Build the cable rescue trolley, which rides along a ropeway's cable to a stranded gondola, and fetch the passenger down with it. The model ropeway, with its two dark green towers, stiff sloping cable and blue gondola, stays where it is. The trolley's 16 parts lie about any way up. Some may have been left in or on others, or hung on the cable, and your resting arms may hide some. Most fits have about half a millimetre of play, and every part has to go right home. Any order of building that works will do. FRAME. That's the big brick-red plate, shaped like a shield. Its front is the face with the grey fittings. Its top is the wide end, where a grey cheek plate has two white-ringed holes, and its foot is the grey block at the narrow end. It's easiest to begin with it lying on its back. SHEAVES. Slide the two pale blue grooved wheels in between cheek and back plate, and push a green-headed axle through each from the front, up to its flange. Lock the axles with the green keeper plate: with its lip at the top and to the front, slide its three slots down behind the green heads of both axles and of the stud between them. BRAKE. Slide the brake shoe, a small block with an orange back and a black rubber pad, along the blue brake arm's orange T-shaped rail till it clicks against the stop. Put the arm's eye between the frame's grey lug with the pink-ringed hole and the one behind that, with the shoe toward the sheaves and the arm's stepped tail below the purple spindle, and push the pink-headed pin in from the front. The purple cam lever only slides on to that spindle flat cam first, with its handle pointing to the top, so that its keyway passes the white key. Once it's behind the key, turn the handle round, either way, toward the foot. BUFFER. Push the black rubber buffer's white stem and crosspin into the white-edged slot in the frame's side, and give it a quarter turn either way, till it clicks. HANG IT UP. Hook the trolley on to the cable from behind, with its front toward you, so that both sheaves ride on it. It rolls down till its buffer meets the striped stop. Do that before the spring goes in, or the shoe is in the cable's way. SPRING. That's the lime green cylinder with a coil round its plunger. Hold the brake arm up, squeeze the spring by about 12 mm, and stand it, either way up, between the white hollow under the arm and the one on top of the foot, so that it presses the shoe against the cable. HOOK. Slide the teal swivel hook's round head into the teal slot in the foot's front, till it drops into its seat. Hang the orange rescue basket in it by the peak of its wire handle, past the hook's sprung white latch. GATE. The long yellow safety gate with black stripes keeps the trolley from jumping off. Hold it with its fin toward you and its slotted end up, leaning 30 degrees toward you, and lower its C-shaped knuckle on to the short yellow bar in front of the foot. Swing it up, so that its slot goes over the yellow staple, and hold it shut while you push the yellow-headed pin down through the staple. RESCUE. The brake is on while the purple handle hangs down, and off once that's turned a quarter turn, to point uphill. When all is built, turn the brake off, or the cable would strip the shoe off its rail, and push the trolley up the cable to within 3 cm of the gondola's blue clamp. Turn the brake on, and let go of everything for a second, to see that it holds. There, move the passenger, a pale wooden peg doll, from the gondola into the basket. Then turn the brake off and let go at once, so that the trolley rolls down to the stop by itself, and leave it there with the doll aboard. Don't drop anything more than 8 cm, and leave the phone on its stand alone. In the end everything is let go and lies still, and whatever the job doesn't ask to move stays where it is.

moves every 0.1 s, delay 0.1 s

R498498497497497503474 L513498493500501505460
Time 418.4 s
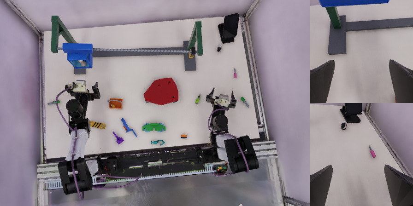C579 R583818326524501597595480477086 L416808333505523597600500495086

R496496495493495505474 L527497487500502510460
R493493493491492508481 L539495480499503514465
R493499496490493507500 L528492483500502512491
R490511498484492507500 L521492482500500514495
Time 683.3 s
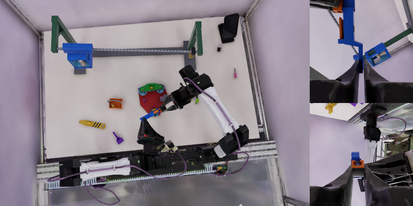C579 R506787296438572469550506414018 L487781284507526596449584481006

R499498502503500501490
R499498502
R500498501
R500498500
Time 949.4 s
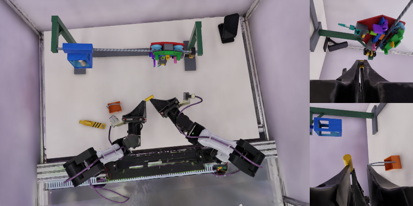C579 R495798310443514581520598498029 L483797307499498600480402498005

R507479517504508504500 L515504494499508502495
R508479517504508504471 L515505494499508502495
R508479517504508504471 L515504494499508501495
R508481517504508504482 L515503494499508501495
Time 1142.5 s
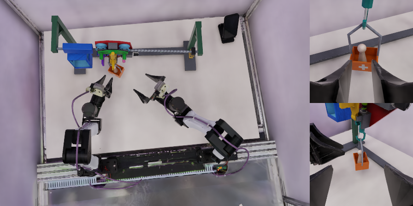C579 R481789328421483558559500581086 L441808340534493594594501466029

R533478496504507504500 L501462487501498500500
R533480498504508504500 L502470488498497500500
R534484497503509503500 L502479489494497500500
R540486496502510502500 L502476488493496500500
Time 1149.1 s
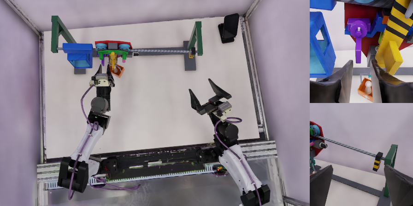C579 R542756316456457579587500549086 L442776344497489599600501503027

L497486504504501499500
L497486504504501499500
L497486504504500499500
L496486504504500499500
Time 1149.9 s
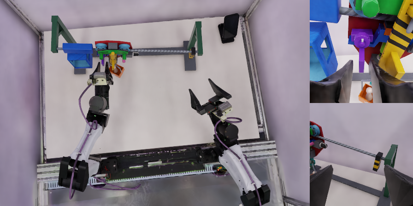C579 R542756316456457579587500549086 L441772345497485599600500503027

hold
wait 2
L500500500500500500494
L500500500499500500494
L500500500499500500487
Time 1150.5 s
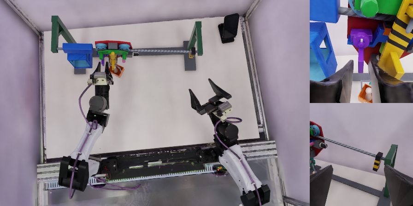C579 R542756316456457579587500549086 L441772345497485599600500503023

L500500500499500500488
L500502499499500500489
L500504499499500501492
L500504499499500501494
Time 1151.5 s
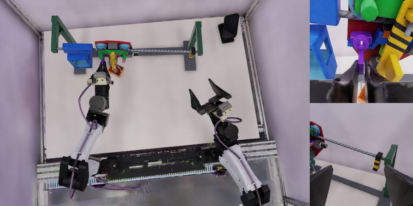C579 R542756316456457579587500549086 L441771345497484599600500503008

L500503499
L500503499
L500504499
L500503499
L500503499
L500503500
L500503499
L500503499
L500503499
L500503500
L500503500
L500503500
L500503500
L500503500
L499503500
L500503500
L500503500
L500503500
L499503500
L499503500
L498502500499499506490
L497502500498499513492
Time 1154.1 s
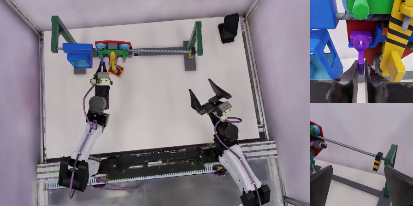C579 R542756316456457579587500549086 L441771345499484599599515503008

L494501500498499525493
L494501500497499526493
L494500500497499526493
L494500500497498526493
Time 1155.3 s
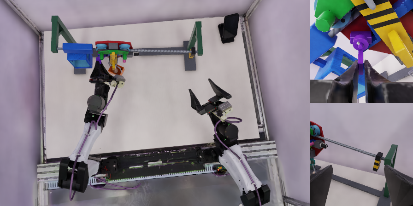C579 R542756316456457579587500549086 L438770345509488599564577503008

L493497500497497525493
L493496500497497525493
L494496500497497525493
L493496500497497525493
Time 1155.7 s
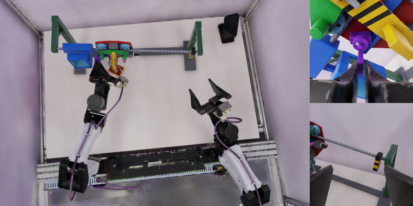C579 R542756316456457579587500549086 L437769345511490599547588503008

L494495500497497525493
L494495500497497525493
L494495500497497525493
L494495500497497525493
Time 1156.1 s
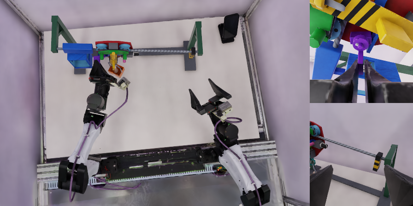C579 R542756316456457579587500549086 L437768345512494599525597503008

L495494500497497525493
L495494500497497525493
L495494500497497525493
L496494500498497525493
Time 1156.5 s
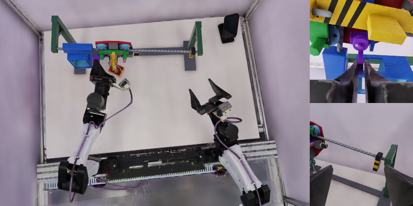C579 R542756316456457579587500549086 L437767345512497599501600502008

L496495500498498518493
L495496500498498511493
L495497500498498505523
L495497500498498503523
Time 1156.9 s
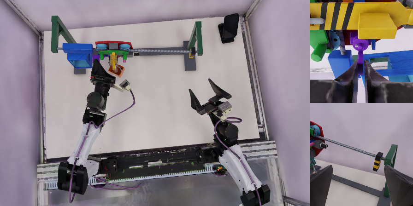C579 R542756316456457579587500549086 L437766345512500599484599502009

L495496500499498501520
L495487500503498500500
L495482500505498498500
L496481500506498498500
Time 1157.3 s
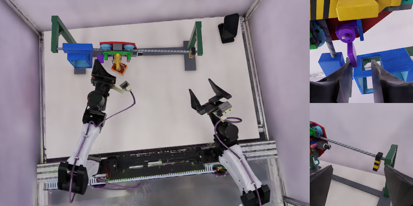C579 R542756316456457579587500549086 L436770345511507599481598495029

L498480499506499498500
L499481486506500498500
L499482475506501498500
L499487467504501498500
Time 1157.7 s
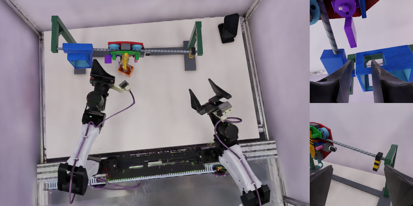C579 R542756316456457579587500549086 L435765342510502599482598500029

L501502475
L502516482496501500500
L503526489493501501500
L504529488492501501500
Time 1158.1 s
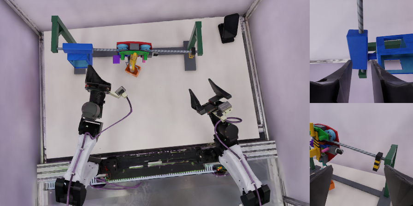C579 R542756316456457579587500549086 L433759335509495599483598506029

L505523488494501501500
L505518489495502500500
L506519491495502500500
L505521492494502501500
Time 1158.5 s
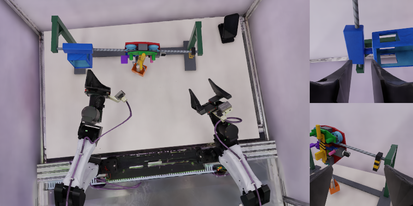C579 R542756316456457579587500549086 L432759330509496600483598505029

L506522493494502501500
L506522493494502501500
L507521496494502501500
L507522499494502501500
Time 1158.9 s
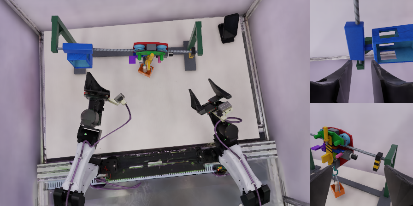C579 R542756316456457579587500549086 L432760327508497600483598505029

L507521502495502501500
L507521503495502501500
L507521503495502500500
L507520503495502500500
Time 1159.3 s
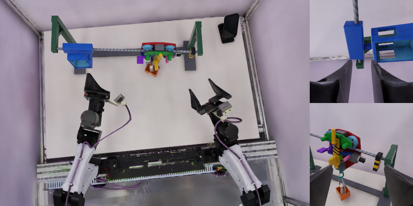C579 R542756316456457579587500549086 L432760327509497600483598504029

L506517502496502500500
L504512502497501500500
L502508503
L501504502
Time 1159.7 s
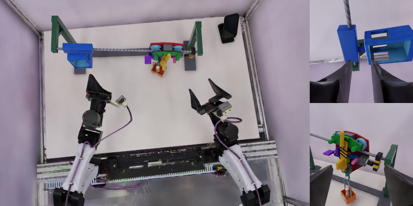C579 R542756316456457579587500549086 L433764327510501599482598501029

hold
hold
hold
hold
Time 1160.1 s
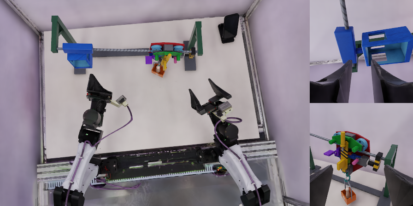C579 R542756316456457579587500549086 L434765328510502599482598500029

hold
hold
hold
hold
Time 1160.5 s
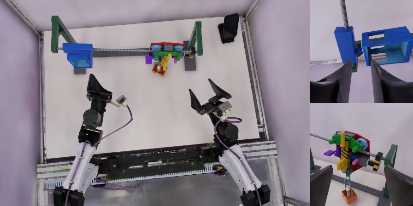C579 R542756316456457579587500549086 L434765328510502599483598500029

hold
hold
hold
hold
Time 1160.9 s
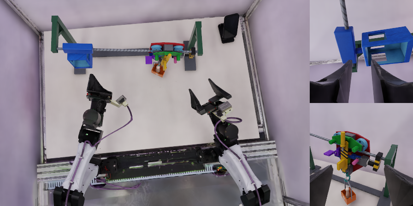C579 R542756316456457579587500549086 L434765328510502599483598500029

hold
hold
hold
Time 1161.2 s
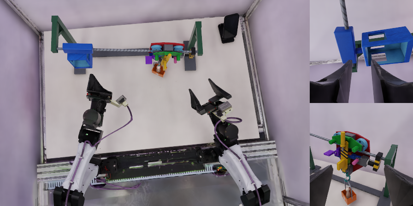C579 R542756316456457579587500549086 L434765328510502599483598500029

hold
hold
hold
hold
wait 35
done
